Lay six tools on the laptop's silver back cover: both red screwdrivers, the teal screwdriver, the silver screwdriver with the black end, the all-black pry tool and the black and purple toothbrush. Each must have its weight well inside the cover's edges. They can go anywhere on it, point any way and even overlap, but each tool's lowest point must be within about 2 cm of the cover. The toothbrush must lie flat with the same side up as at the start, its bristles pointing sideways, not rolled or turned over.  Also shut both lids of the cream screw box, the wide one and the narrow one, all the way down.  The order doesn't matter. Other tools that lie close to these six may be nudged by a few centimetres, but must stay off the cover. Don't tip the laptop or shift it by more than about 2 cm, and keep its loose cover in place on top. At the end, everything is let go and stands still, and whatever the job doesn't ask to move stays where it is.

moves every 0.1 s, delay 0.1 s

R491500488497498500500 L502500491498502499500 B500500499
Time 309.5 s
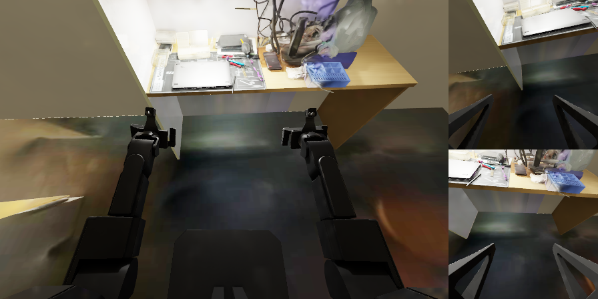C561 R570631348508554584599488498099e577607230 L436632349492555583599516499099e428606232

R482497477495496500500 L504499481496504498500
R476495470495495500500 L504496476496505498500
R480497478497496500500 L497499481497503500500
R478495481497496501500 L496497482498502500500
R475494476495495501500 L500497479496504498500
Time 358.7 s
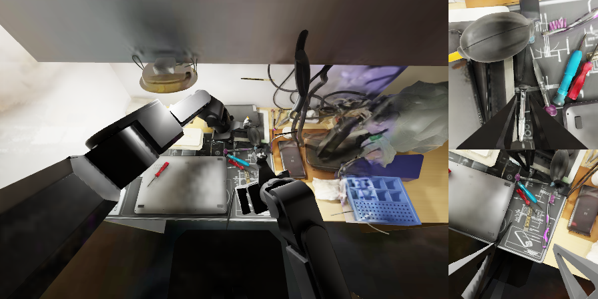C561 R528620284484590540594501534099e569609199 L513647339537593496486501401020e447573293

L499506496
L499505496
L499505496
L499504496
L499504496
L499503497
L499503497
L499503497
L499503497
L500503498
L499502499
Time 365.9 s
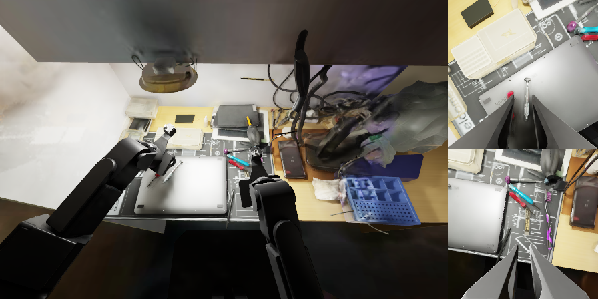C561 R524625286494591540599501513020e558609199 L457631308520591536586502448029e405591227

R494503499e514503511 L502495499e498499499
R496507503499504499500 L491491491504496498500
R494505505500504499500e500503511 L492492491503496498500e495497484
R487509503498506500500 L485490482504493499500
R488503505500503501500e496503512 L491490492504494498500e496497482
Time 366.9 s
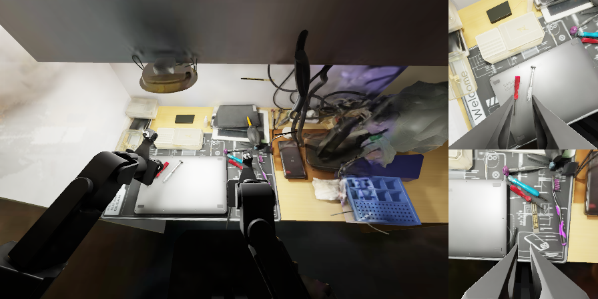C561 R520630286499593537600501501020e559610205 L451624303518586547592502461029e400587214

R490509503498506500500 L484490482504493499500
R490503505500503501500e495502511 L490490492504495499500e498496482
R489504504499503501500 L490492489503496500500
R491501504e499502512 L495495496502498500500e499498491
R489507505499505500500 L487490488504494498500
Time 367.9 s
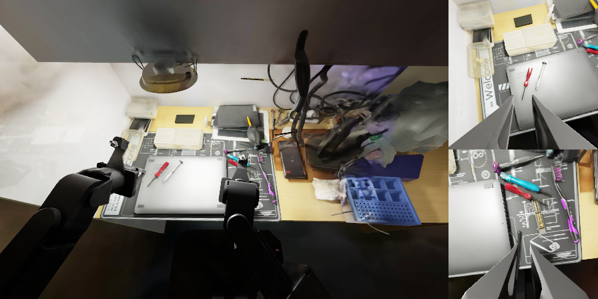C561 R516637287506594534599499485020e557611212 L440618293511580559597503478029e399581196

R492511503 L480485482507490498500
R495511502 L482485481505491498500
R497507501 L492491489503495498500
R497504501 L493492492504496498500
R497503501 L492492492504495497500
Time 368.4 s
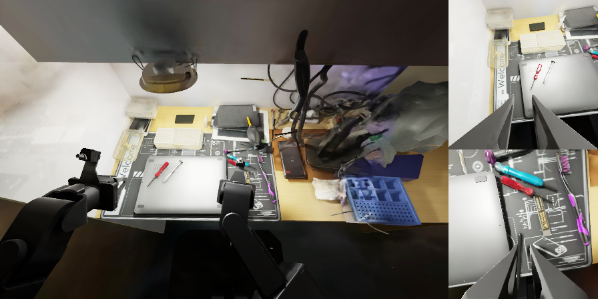C561 R515641287506594534599499484020e556611212 L432612287505574567599503489029e399575184

R497503501e502501508 L491494488502494498500
R497503501e503501509 L494495491502495498500
R495500504 L496495493503496497500
R500501503 L496497493502496497500
R500502502 L496497493502495498500
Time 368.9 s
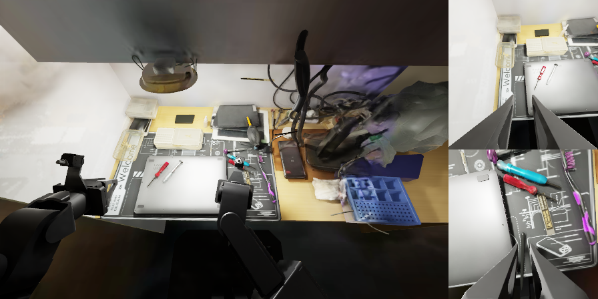C561 R513641287505594533599501483020e556611213 L428610284502572570600502495029e400572178

R500502502 L497496493502495498500
R500502502 L497497493502496498500
R500501502e504501507 L498498495501497498500
Re504501506 L500500496
R500500502 L502499498
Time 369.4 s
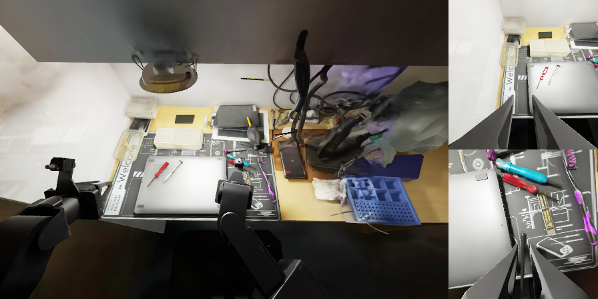C561 R514642288505594533599500483020e556611214 L426609282500570571600502498029e401572175

L502500498
L502500498
hold
hold
hold
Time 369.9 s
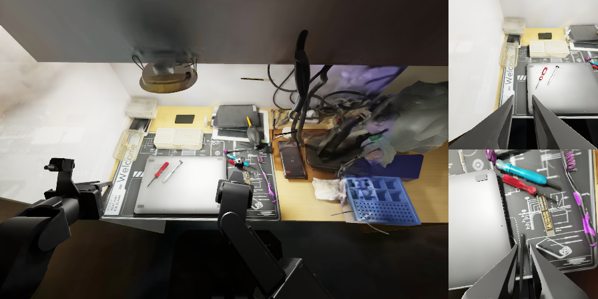C561 R514642288505594533599500483020e557611215 L427609282500570572600500500029e402572174

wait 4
R500503499
R499506498
R499508496
R499509495
R500509495
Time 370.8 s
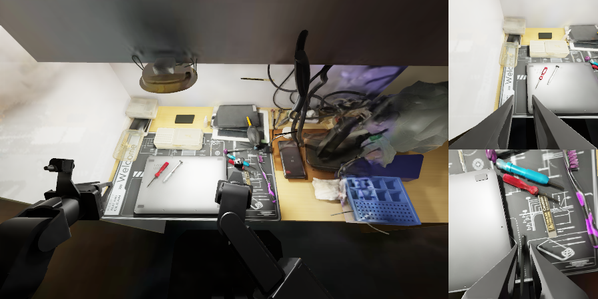C561 R513644288505594534599501483020e557611215 L427609282500570572600500500029e402572174

R500509495e505501503
R501508495e506501505
R503508498
R505507501
R503508500
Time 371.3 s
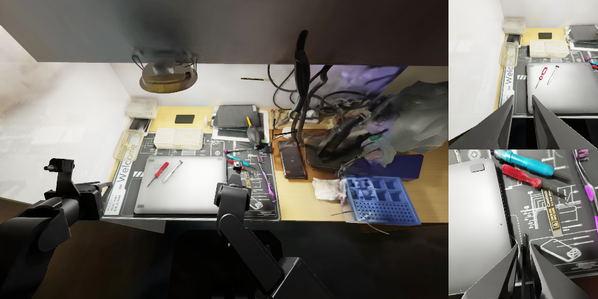C561 R512647287505594533599501484020e558611216 L427609282500570572600500500029e402572174

R503508500
R504507500e508501508
R504505500e508501508
R505502502
R504502499
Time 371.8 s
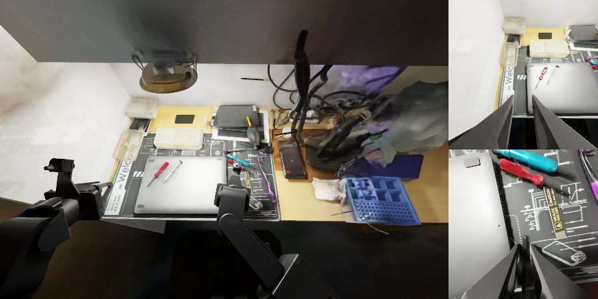C561 R512649287505594534599501483020e560611217 L427609282500570572600500500029e402572174

R503502498
R503502498
R502502498
R502502499
R501502498
R501502498
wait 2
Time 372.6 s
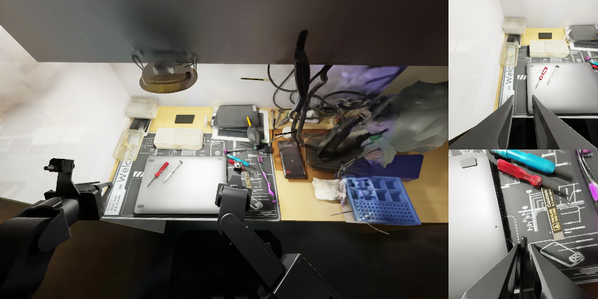C561 R513649287505594534599500484020e560611218 L427609282500570572600500500029e402572174

hold
R500500500500501500481
R500500500500501500481
R499500500500500500493
R499500500500500500495
R499500500500500500495
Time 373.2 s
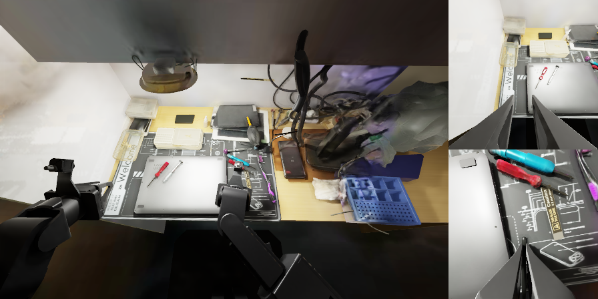C561 R513649287505594534599500483006e560611218 L427609282500570572600500500029e402572174

R499500500500500500495
R499485500
R499470500
R486463505502495502495
R476465508502491502495
R467477512503487502495
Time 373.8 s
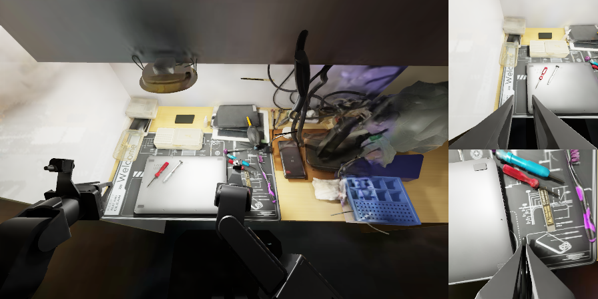C561 R512640285506595530599497490006e559611219 L427609282500570572600500500029e402572174

R459485515504485503495e480499515
R468492509502488502495e482499508
R469497505499490502495
R466498508500486501495
R470495510502489501495
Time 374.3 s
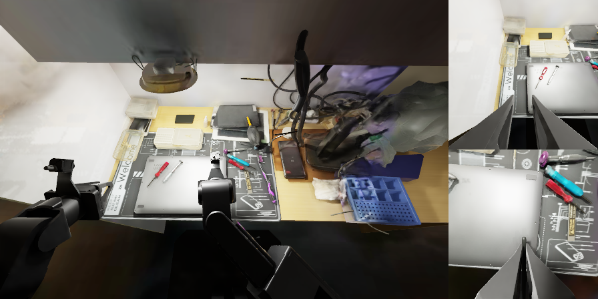C561 R496638288497595532599499514006e554611225 L427609282500570572600500500029e402572174

R468493510502489501495
R463497507500485501495
R469496508501488501495
R469494510502489501495
R464496508501485500495e489494531
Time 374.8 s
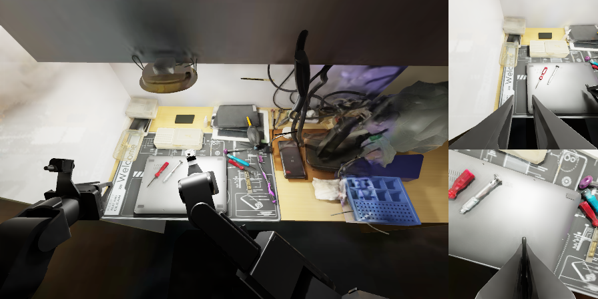C561 R483638290489594531594500534006e550610234 L427609282500570572600500500029e402572174

R470495508501489500495e491493531
R472493511502489500495
R470498506500488501495
R470498506501489501495
R479495507501493501495e493492524
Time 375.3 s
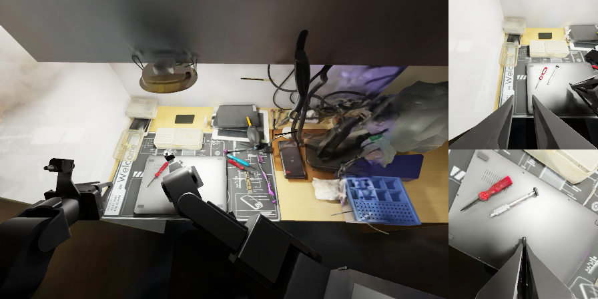C561 R469638292483595527585500553006e546607244 L427609282500570572600500500029e402572174

R488501505501496500495e498494522
R493505507503497499495
R495510503501498500495
R496509501
R497507501e502496514
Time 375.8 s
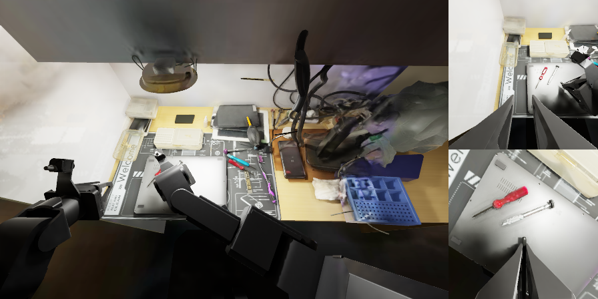C561 R465641293480594528582500557006e544605249 L427609282500570572600500500029e402572174

R497506501e502495516
R500504507503497498495
R505507507
R505508504
R503504503
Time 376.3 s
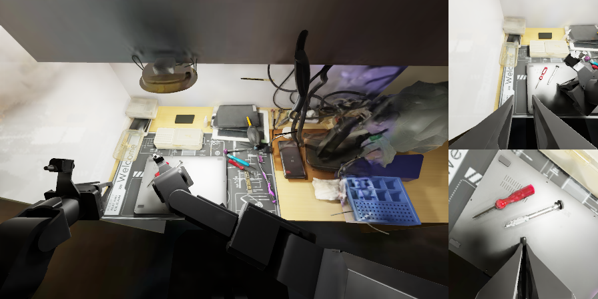C561 R463643293480594527582501558006e544604252 L427609282500570572600500500029e402572174

R502502503e503498509
R502501503e503498508
R504500506
R503500505
R503500505
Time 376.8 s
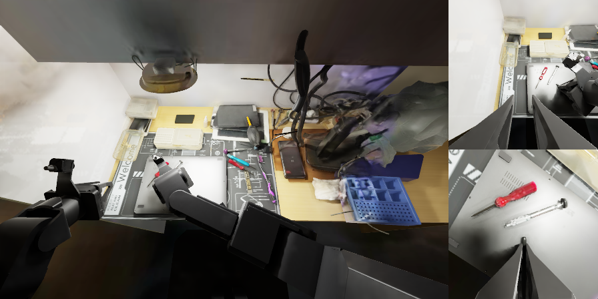C561 R463644292479594527581501558006e545604253 L427609282500570572600500500029e402572174

R503500505
R502500503
hold
hold
hold
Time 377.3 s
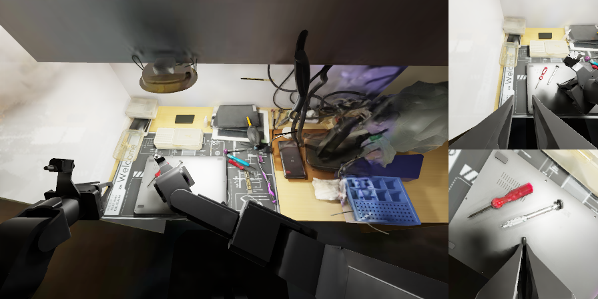C561 R464644293480594527581500558006e545604254 L427609282500570572600500500029e402572174

R499500500500500500519
R500500500500500500519
R500500500500500500516
hold
hold
hold
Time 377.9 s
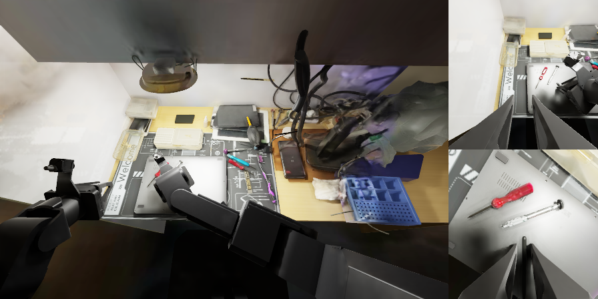C561 R463644293480594527581500558024e546603255 L427609282500570572600500500029e402572174

hold
R502484501
R504468502
R514471511502496503500
R524483515503493503500e535496521
R539497517501495500500e545495520
R540499518502494500500
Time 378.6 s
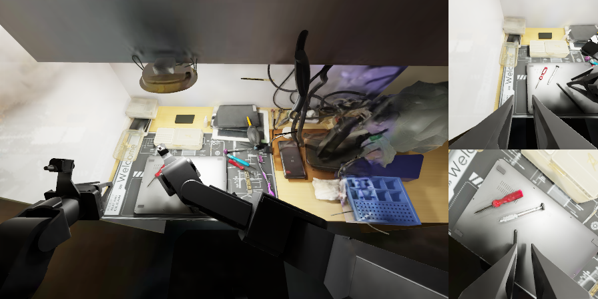C561 R474637298479594526578500563023e555602260 L427609282500570572600500500029e402572174

R532496514501493502500
R531495515501494502500
R522496513502497501500
R523497513502497501500
R524497510500494502500e532489511
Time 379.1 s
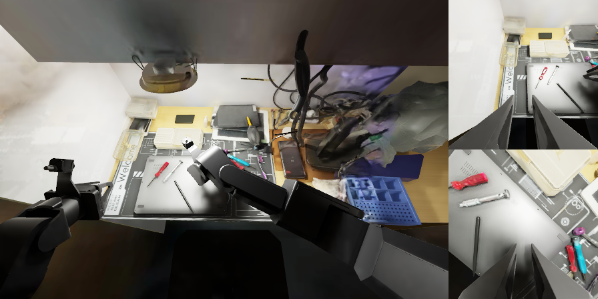C561 R487637303475594524570500571024e573599265 L427609282500570572600500500029e402572174

R536497517501494501500e541484513
R530498517503496499500
R523499509501497501500
R522499507500494502500
R530497513501494502500
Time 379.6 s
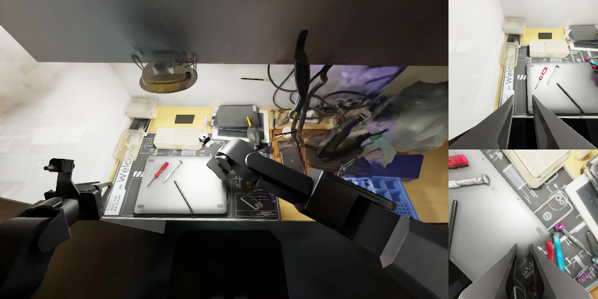C561 R499637309471593521562501579024e587593269 L427609282500570572600500500029e402572174

R530499516
R528499514501497499500
R523499510500494501500e523485505
R527498514501496501500
R532502514501497498500
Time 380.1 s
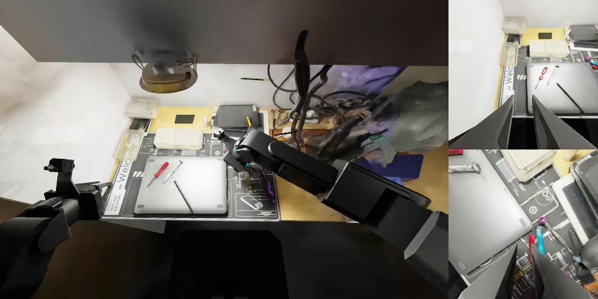C561 R513636316468592521555500583024e597588270 L427609282500570572600500500029e402572174

R522509507
R511509505499498501500
R509509504
R512508506
R510507504500500499500
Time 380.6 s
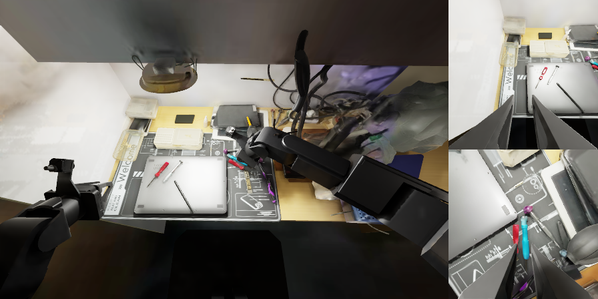C561 R520640319468593520552500585024e603584271 L427609282500570572600500500029e402572174

R505504502
R502505501
R501507501
R501509499
R500509498
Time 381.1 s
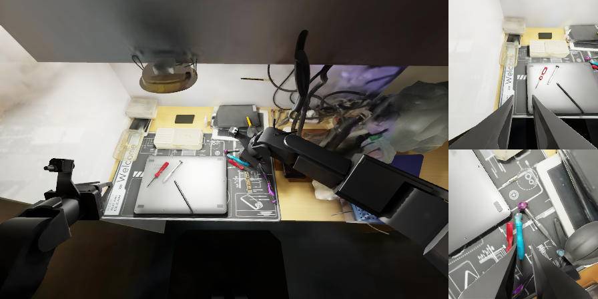C561 R522642320468593520553500585024e604584271 L427609282500570572600500500029e402572174

R499506497
R498504496
R497503496
R497503496
R497503496
R497503496
R498502497
R499502498
R499502498
R500502498
R500502498
R500502498
R500501498
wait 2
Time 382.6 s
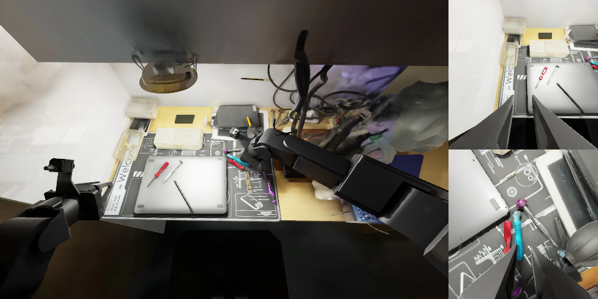C561 R522643320468593520552499585024e604584271 L427609282500570572600500500029e402572174

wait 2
R499500497
R500500495
R500502493
R499502495
R500503497
R500503500
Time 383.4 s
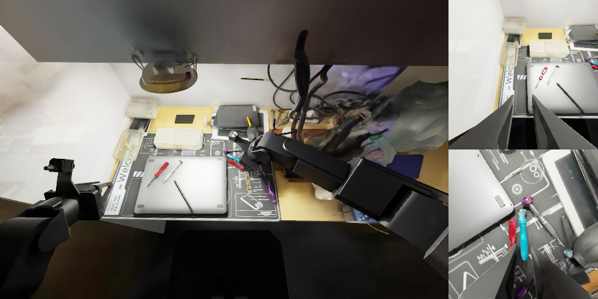C561 R522645317468593519552500585024e604585270 L427609282500570572600500500029e402572174

R501502500
hold
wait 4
R502502502
R503502503
R504503504
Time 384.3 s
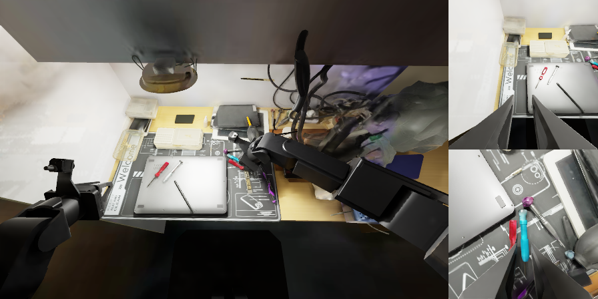C561 R522645318468592520552500585024e604585270 L427609282500570572600500500029e402572174

R503503504
R503504503
R502504503
R501504503
R501504503
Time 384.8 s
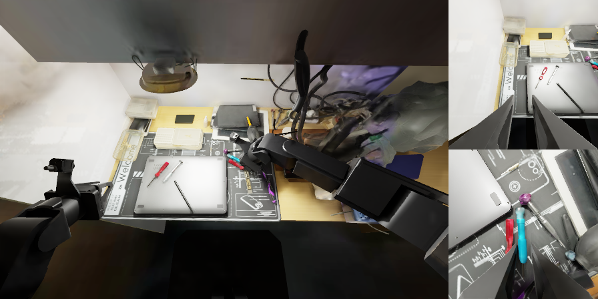C561 R523647318468593520552500585024e604585270 L427609282500570572600500500029e402572174

R500505502
R500505502
R500503501
hold
hold
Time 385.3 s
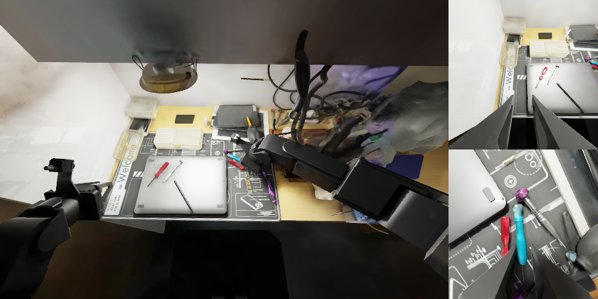C561 R524649319468593520553500585024e604585270 L427609282500570572600500500029e402572174

hold
R499500501500499500477
R500500501500500500477
R501500502500500500488
R500500501500500500488
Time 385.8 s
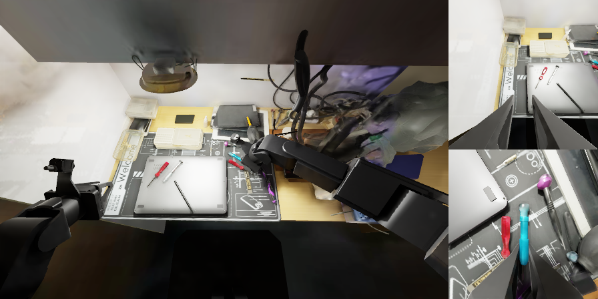C561 R523649318468593520552500585014e604585270 L427609282500570572600500500029e402572174

R500500502500500500488
R500484501
R501469502
R485461496502502502490
R476459495504505502490
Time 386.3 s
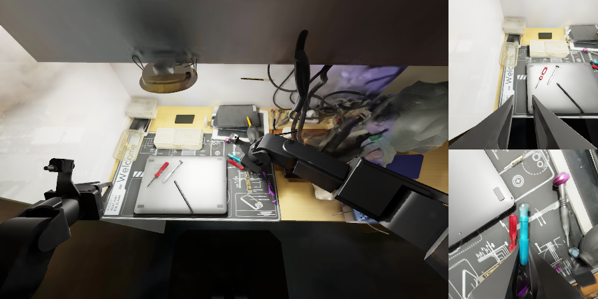C561 R522643316471594518554501584014e602586269 L427609282500570572600500500029e402572174

R464472487503505503490
R457485481502505504490
R451495472499504505490
R467498477499502504490
R471497481500502502490
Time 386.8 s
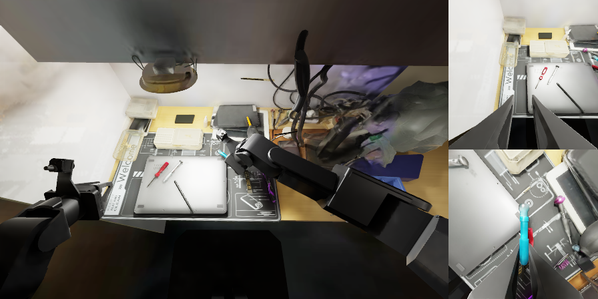C561 R510637311473593524563499577014e595591268 L427609282500570572600500500029e402572174

R470496483500505501490
R456496475499505504490
R464496478499502504490
R469497479499502503490
R471496483501506501490
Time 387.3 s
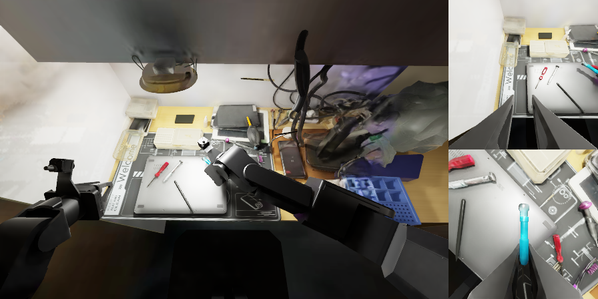C561 R498637304476593528572498570014e581598264 L427609282500570572600500500029e402572174

R463498475499506502490
R465498477498502503490e471507498
R470499481499503502490e473505499
R475500486500505500490
R472500485500505501490
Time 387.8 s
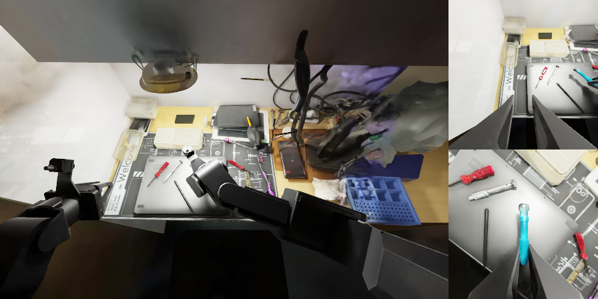C561 R486637297479593531579497561014e569601262 L427609282500570572600500500029e402572174

R468498480499503502490
R480507484
R490512493
R495513495499501500490e495500501
R493510493e495499502
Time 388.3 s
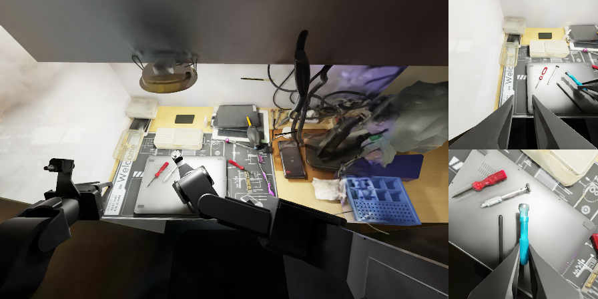C561 R478640292480593531582499558014e561603259 L427609282500570572600500500029e402572174

R492505495
R494503499
R494503499
R495504499
R495504498
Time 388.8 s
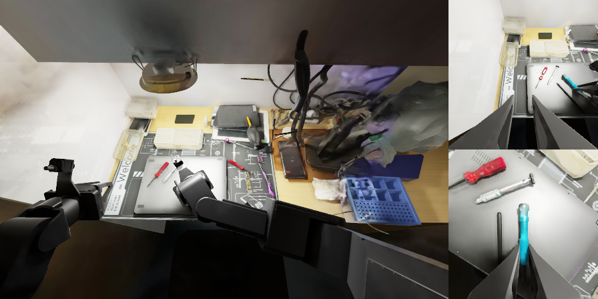C561 R478644291480593531582498558014e561603260 L427609282500570572600500500029e402572174

R495501497
R495501496e497499503
R495501496e497499503
R495501496
R496501497
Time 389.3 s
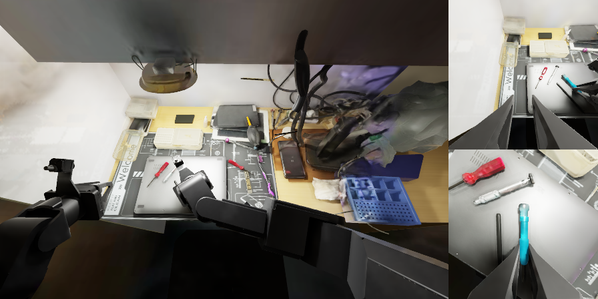C561 R478644291479593531582499557014e561603260 L427609282500570572600500500029e402572174

R496501497
R496501497
R496501497
R496501497
R496501497
R496501497
R496501497
R496501497
R496501497
R496501497499500500516
R496501497499500500516
R496501497499499500513
R500500500500500500500 B500500500
R500500500500500500500
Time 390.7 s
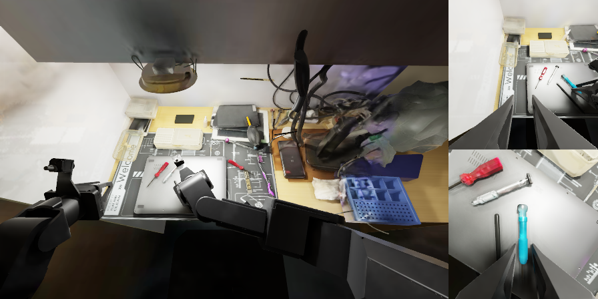C561 R478644292480593531582499557026e561602261 L427609282500570572600500500029e402572174

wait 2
R500485500
R500470500
R508467511502496502500
R519470525504493504500
R525481524503496502500
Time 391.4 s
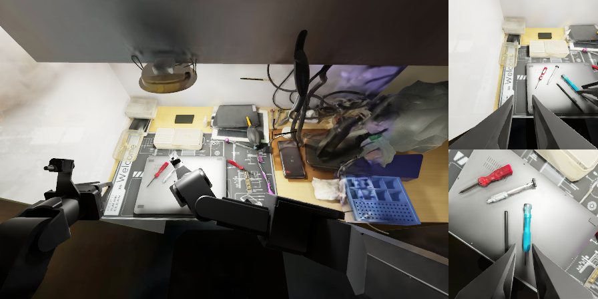C561 R478635291477593528578501562027e564600264 L427609282500570572600500500029e402572174

R534494525502497500500e536486519
R529496523501493501500e536483519
R535493531504493500500
R538496530502494500500
R536496528502494500500
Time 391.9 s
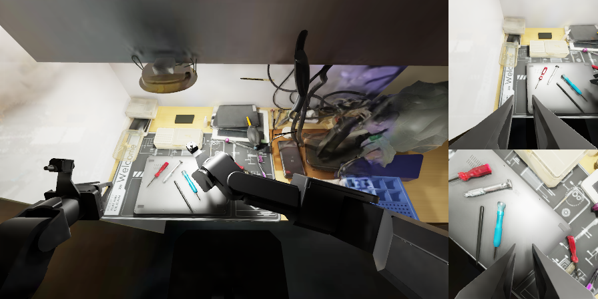C561 R493636300474594524570501571027e580593271 L427609282500570572600500500029e402572174

R536495530503494500500
R536494531502494501500
R536496529502495500500
R533497528503496499500
R526497523502497499500
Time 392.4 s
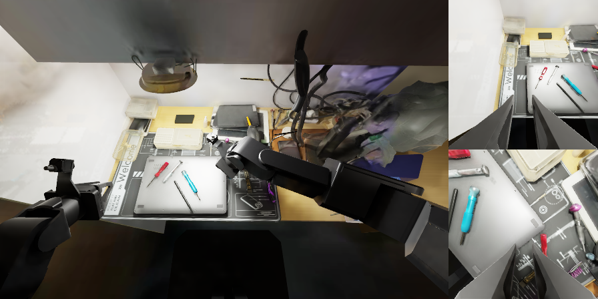C561 R507637310469593520559502581027e594586274 L427609282500570572600500500029e402572174

R519500519
R515503516502500500500
R513506511
R513504511501500499500
R511503510
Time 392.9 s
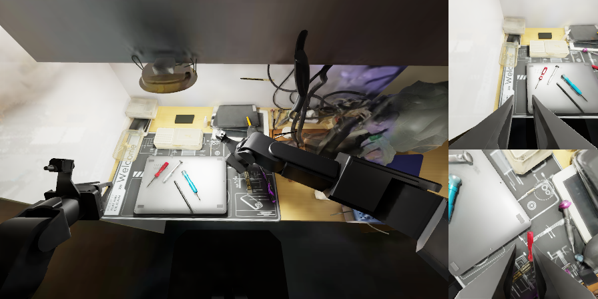C561 R512640314469593520556501583027e599583275 L427609282500570572600500500029e402572174

R508502510
R507503509
R506504507
R505503505
R504500504
